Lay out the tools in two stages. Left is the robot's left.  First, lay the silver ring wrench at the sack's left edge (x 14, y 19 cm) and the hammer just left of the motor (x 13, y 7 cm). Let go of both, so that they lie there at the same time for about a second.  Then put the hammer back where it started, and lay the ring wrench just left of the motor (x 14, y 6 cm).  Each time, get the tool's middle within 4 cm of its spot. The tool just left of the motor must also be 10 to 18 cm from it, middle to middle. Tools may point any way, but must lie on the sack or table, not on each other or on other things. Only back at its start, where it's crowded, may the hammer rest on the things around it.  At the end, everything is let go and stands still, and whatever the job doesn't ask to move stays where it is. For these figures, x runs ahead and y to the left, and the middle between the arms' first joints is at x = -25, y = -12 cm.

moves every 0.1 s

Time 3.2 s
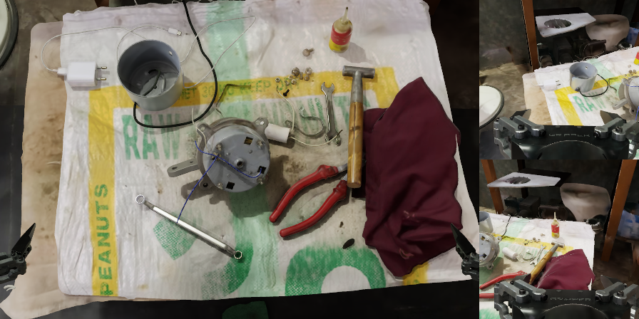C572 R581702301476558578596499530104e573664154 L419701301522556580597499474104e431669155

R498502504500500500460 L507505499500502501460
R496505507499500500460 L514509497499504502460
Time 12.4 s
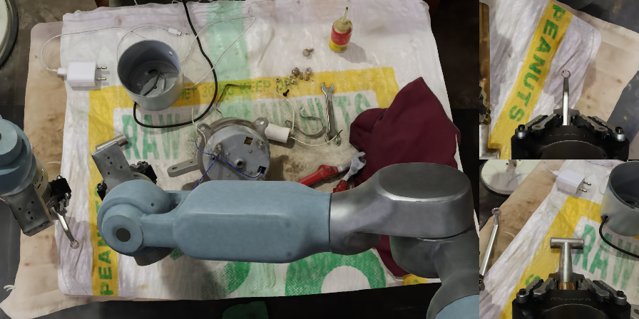C572 R448758331476586545589500546022e553673288 L422759311502600497413500451010e371646248

R497498499
R497499499
R497499499
R497498499
R497498499
R497499499
R497499499
R497498499
R497498499
R497499499
R497499499
R497498499
R497498499
R497499499
R497499499
R497498499
R497498499
R497499499
R497499499
R497498499
R497498499
R497499499
R497498499500500501517 L500499500500500500528
R497498499500500501517 L500499500500500500528
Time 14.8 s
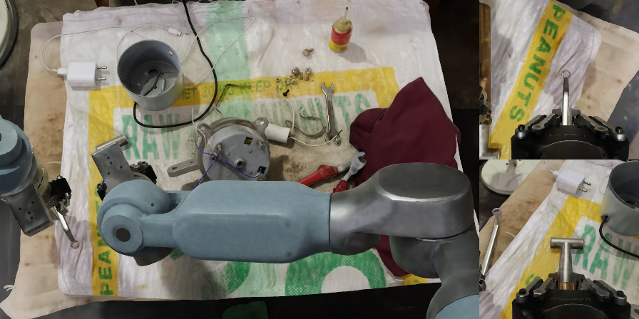C572 R448758331476586545589500546028e553673288 L422759311502600497413500451021e371646248

R497497499500500500515 L500499500500500500523
R497498500500500500505 L499499500500500500507
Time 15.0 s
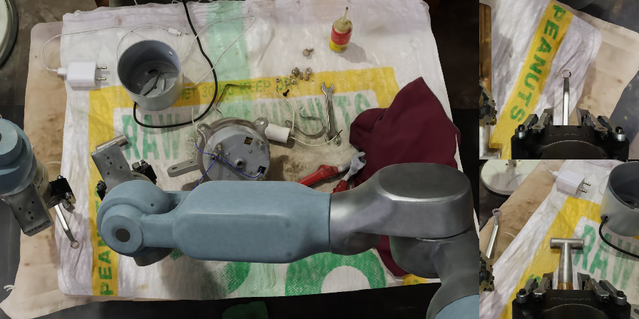C572 R448758331477586545589500546037e553673288 L422759311502600497413500451035e370646248

R497495499 L498496501
R498492500 L498493501
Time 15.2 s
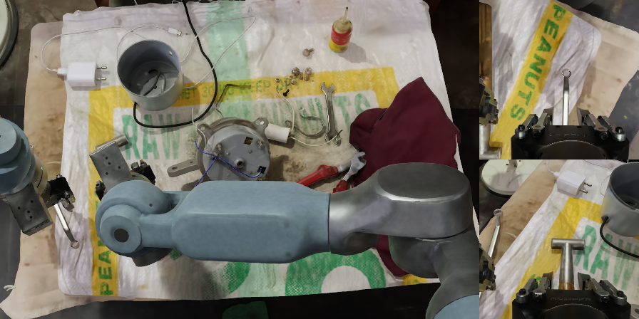C572 R448757330476586545589500546038e553673289 L422758311502600497413500451036e370645248

R498487500 L498489502
R499484501 L498487502
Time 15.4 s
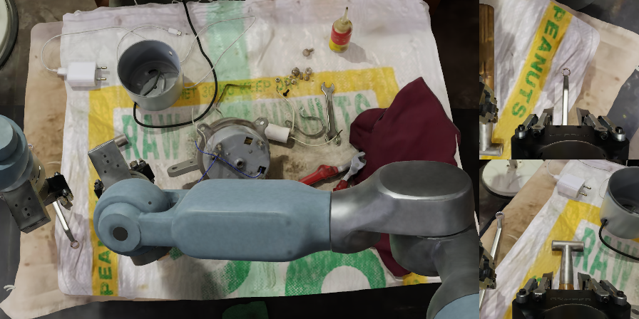C572 R448755330477586545589500546038e553672289 L422756311502600497413500451036e370644248

R498484500 L498487503
R498485500 L498488502
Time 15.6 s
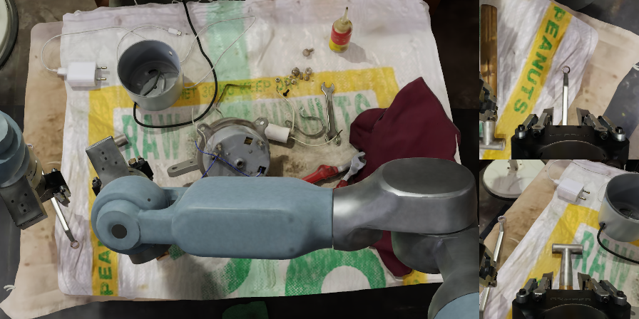C572 R447752330477586545589500546038e554672290 L421753312502600497413500451036e370643248

R499489500 L499492501
R499493501 L499495501
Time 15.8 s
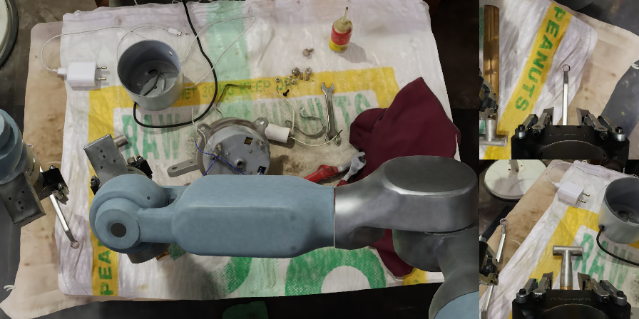C572 R447750331476586545589500546038e554671290 L421752313502600497413500451036e369643248

R499497500
hold
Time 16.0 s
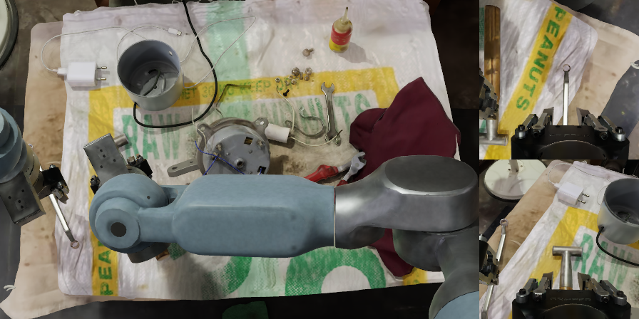C572 R447750331476586545589500546038e554671290 L421752313502600497413500451036e369643248

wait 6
R501509500499501500500 L501508498
R502517501499502501500 L502516496
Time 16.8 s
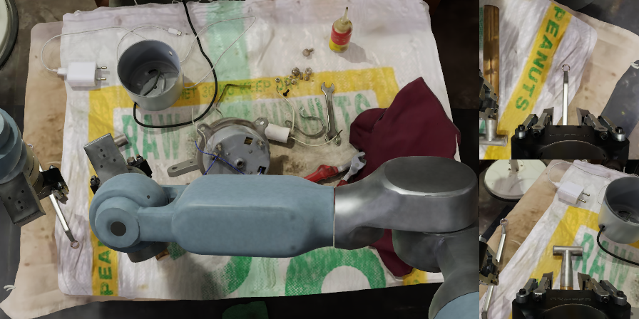C572 R447751331476586545589501546038e554672290 L421753313502600497413500451036e369643248

R503520501 L502519494
R503519500 L502517494
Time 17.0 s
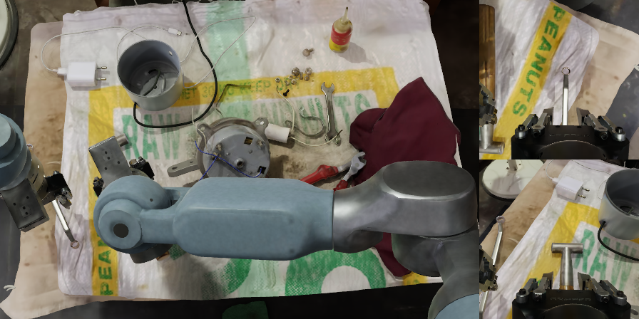C572 R448755331476586545589502545038e554673289 L422756311502600497413500452036e370645248

R502514500 L501512497
R501510500 L501509497
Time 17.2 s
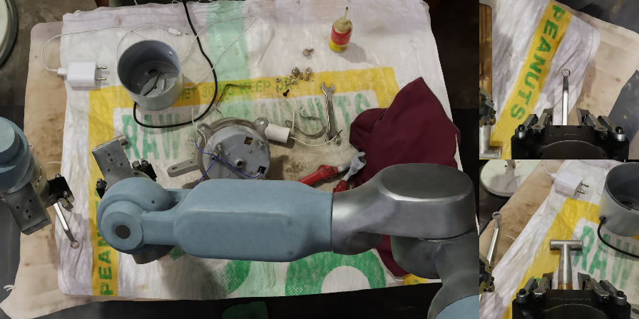C572 R448757331476586545589501545038e554673288 L422758311502600497413500451036e370645248

R500505500 L501505499
R500503500 L501503499
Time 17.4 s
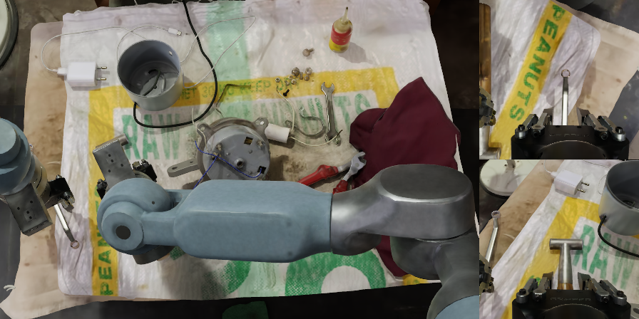C572 R448758331476586545589501545038e553674288 L422759311502600497413500451036e370646248

Re498504497 L501502500
L500502500
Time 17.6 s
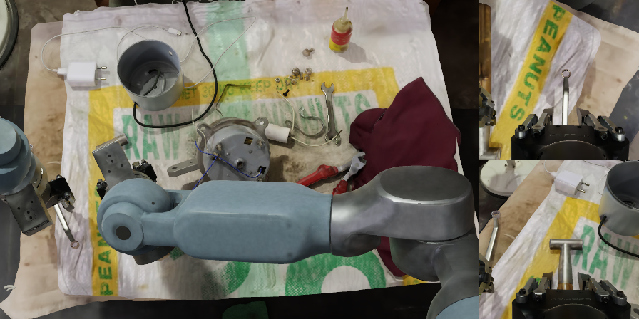C572 R448758331476586545589501545038e553674288 L422759311502600497413500451036e370646248

hold
hold
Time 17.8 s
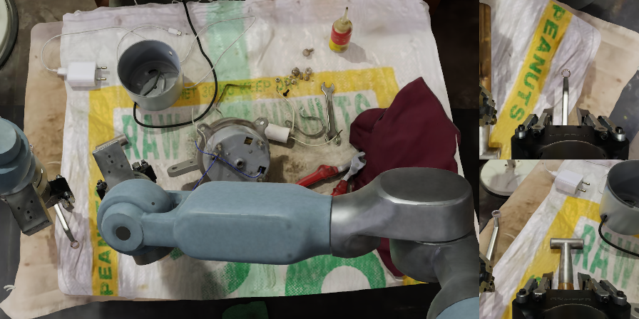C572 R448758331476586545589501545038e553674287 L422759311502600497413500451036e370646248

hold
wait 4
R500500500500501500462 L500500500500500500465
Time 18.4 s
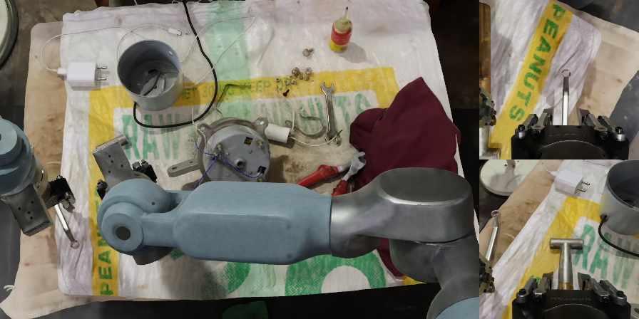C572 R448758331476586545589501545032e553674287 L422759311502600497413500451031e371646248

R500500500500501500462 L500500500500500500465
R500500500500500500475 L500500500500500500476
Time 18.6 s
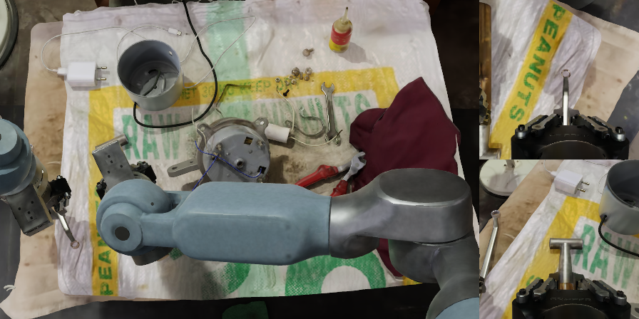C572 R448758331477586545590501544021e553674287 L422759311502600497413500451009e371646248

R500500500500500500480 L500500500500500500492
R500500500500500500480 L500500500500500500492
R500500500500500500480 L500500500500500500492
R501493500
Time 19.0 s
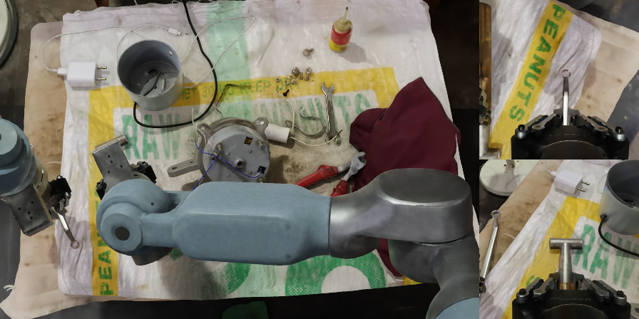C572 R448758331477586545590501544021e553674287 L422759311502600497413500451009e371646248

R501485500
R502465502
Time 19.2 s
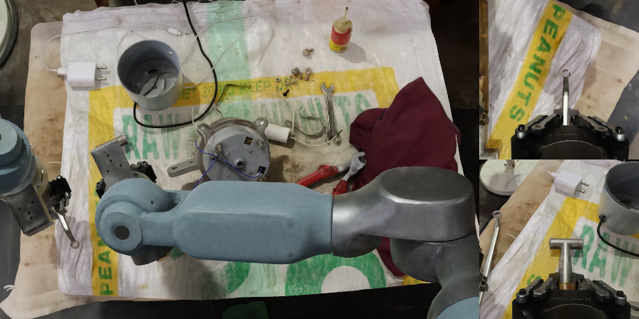C572 R449755330477587544590501544021e554673288 L422759311502600497413500451009e371646248

R503450504
R508437507501503501490
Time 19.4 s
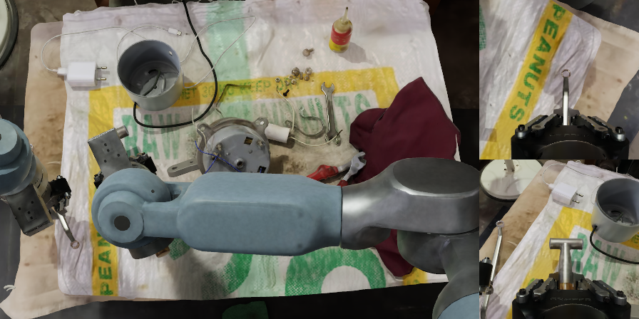C572 R450745331478587544590500543021e556671290 L422759311502600497413500451009e371646248

R515433508501505501490
R528438512500507501490
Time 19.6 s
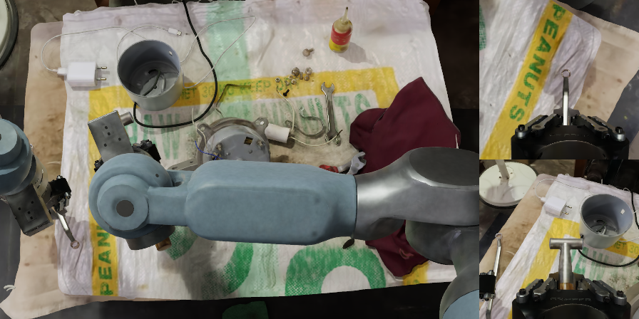C572 R455732332480587545592501539021e559668292 L422759311502600497413500451009e371646248

R539445516500508501490
R551460520500509501490e541471513 L500495500
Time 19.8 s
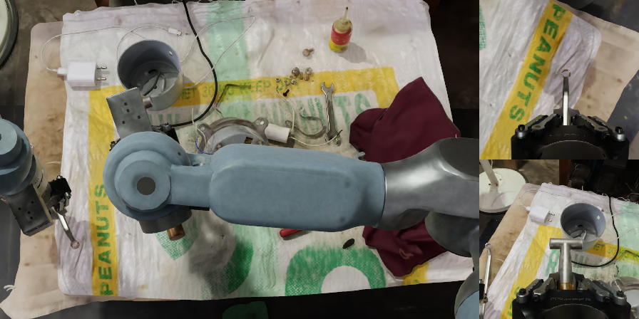C572 R464723335483588545594501533021e566665294 L422759311502600497413500451009e370646248

R556470521501509501490e548468510 L500489500
R563483524501508500490 L507481501
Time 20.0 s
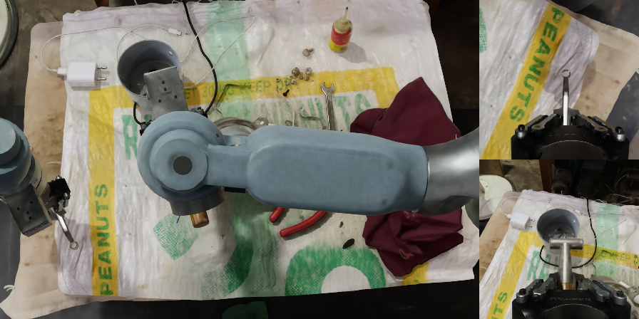C572 R476718340486587546596501527021e576659295 L422757310502600496413500451009e370645248

R563492521500507500490 L514475503
R564496522500507500490 L531480504
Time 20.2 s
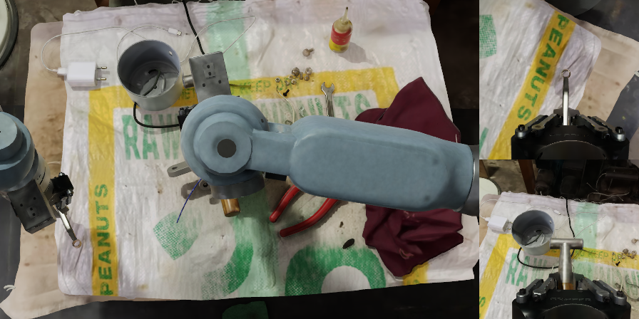C572 R490718344489588547598501522021e586656293 L426753310501600496413499451009e371645249

R563496522500507500490e549475488 L543488505
R564496522500507500490e547472486 L553494503500502499492
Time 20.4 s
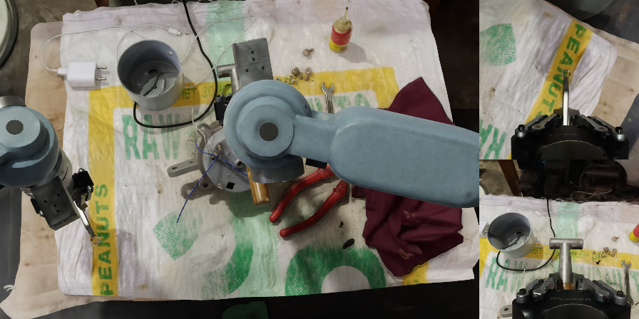C572 R503718348491588547599502517021e596652289 L435751311501600497413499451009e373648253

R565496523500507499490 L551497503
R565501521500508499490 L546500502
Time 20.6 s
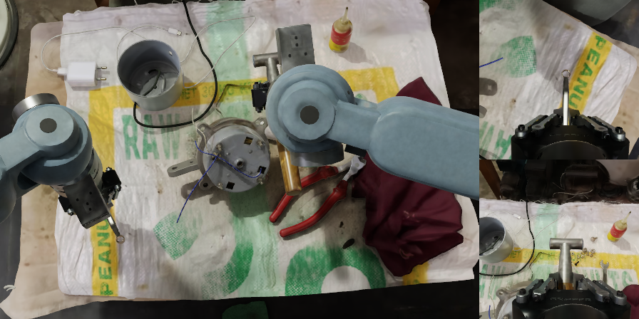C572 R516718352493588546599501512021e605647285 L445751311502600496412500452009e378652258

R564502523500508500490 L540502502
R564513523500509500490 L528508502500502500492
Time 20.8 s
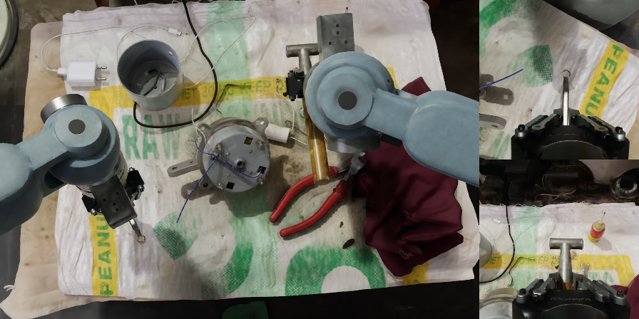C572 R529719357496588547600502506021e611645281 L453752312502600497412500452009e381655262

R563522522500510500490 L519513502e511503516
R553539516499510499490 L509514501e506497512
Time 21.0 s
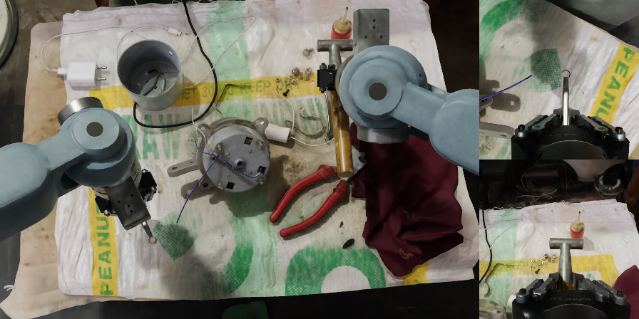C572 R540725361499588547600502500021e615645277 L456755312502600497412500453009e384656264

R545550514499510499490 L504511501
R530559507498507499490 L500509501
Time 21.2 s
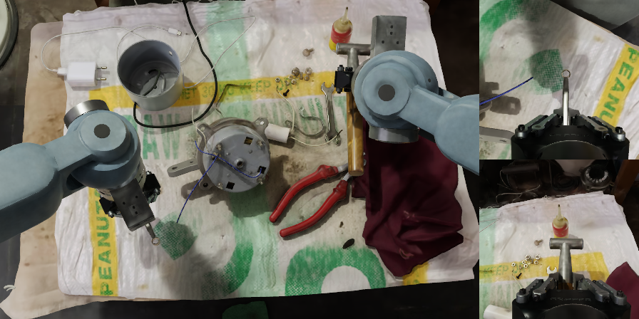C572 R548735364502589546600501494021e615647275 L457757312502600496412500453009e384656266

R522560505499505499490 L500507501
R510548502 L500505500
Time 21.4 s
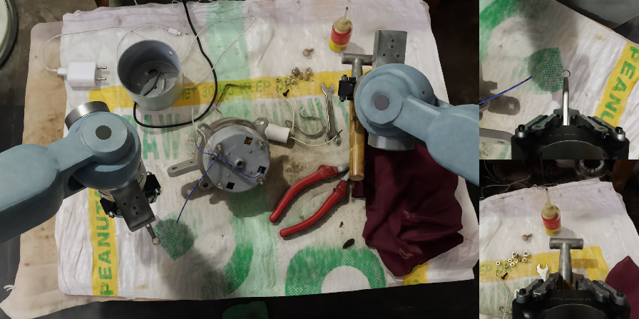C572 R551747364503589546600501491021e614651274 L457758312502600496412500453009e385656266

R508538500 L500504500e499493506
R503524501e493515496 L500502500e498491506
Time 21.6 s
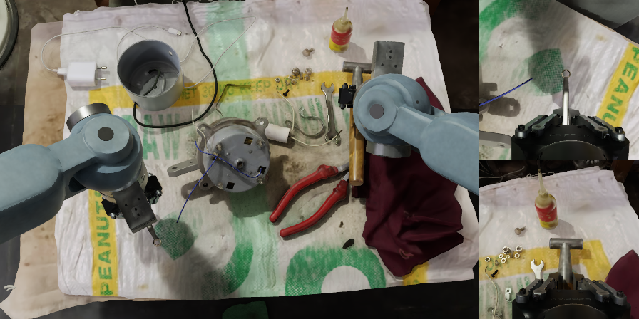C572 R552753364503589546600501491021e612654274 L457759312502600496412500453009e385655267

R502517500e495513496 L498500501
R501509501 L498500501
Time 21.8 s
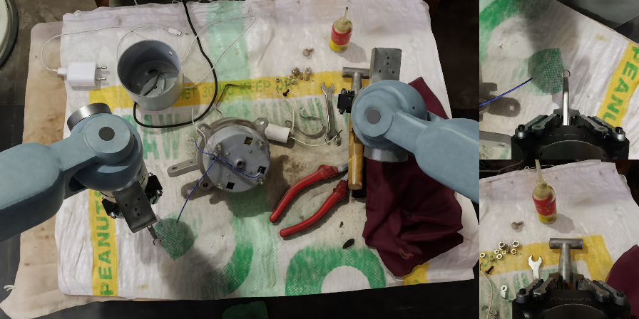C572 R552757364504589545600501491021e611656273 L457759312502600497411500453009e385655267

R501505502
R501502502
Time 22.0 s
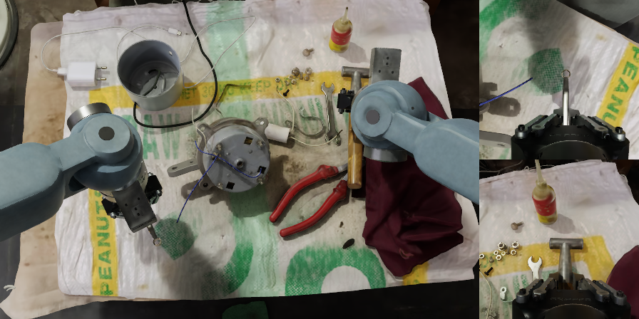C572 R552757365503589546600501491021e611656273 L457759312502600497412500453009e385654268

Le498494503
Le498494503
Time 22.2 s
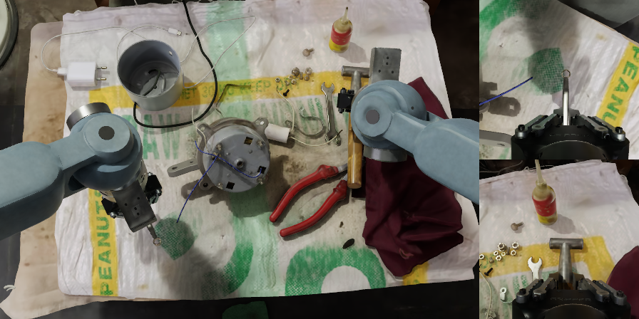C572 R552757365503589546600501491021e611656273 L457759312502600497412500453009e385654268

R501501499
hold
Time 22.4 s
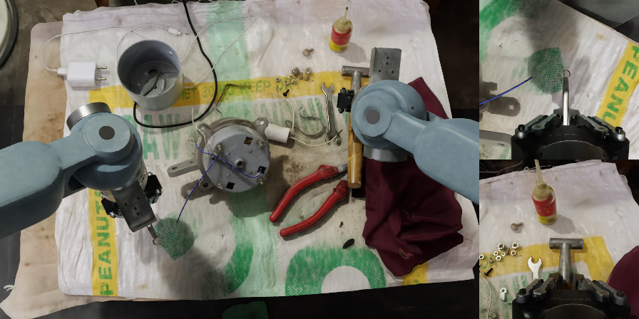C572 R552757365503589546600501491021e611656273 L457759312502600497412500453009e385653268

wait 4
R501501499500500500518 L500499500500500500528
R501501499500500500518 L500499500500500500528
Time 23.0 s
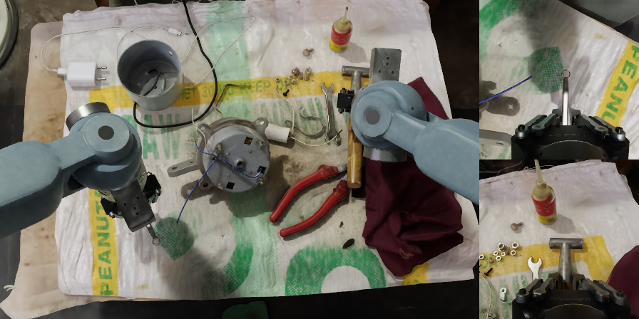C572 R552757364503589546600501491028e611656273 L457759312502600497412500453021e385653268

R501500499500500500515 L500499500500500500523
R501497501 L501498499500500500507
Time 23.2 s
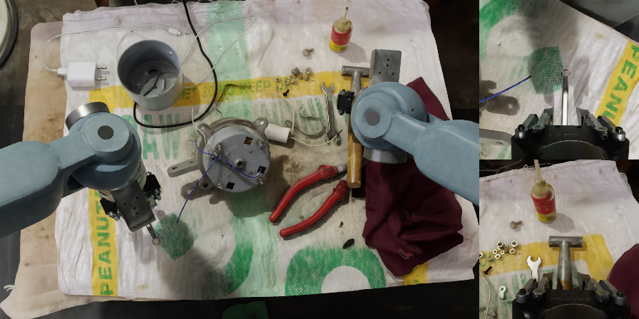C572 R552758364504589546600501490037e611656273 L456759312501600497412500453035e385653268

R500490502 L501492499
R499484502 L501485500e496488504
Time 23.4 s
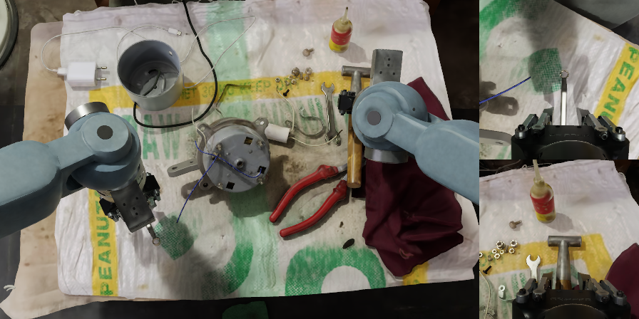C572 R552756364504589545600501490038e612656273 L456757312501600496412499453036e384652269

R501471501 L499474501e492482503
R504462499 L497466501
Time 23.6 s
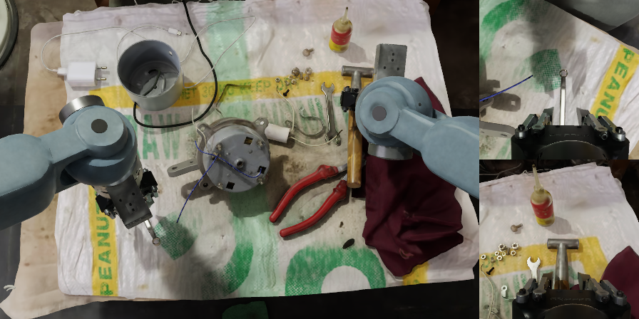C572 R553751363504589545599501490038e614654272 L455752312501600496412499453036e382648269

R510457495 L489462498
R515456490 L484460497
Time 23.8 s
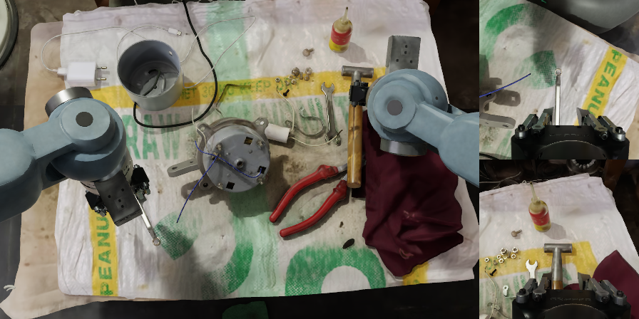C572 R555745362504589545599501490038e616651271 L454746311501600496412499453036e380645268

R517465488 L481468497
R514474489e517488484 L484476498
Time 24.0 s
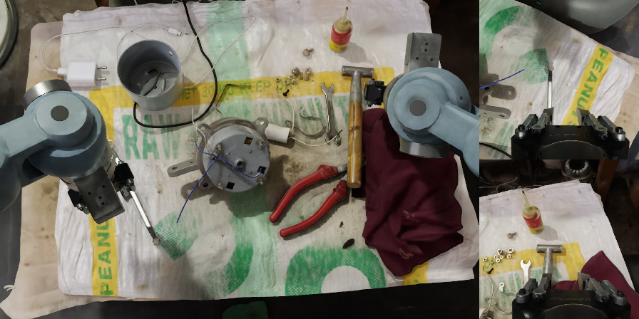C572 R560737359504589546599501490038e622646266 L448738310501600496412499453036e376640264

R510484491 L487485497e489480492
R508488493 L491489498e492481496
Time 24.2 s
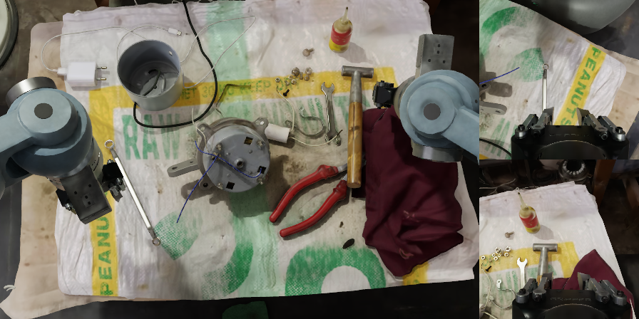C572 R563735357504589546600501490038e624645264 L446736310501600496412500453036e374637262

R504492496 L494493499
R503493498 L496495499
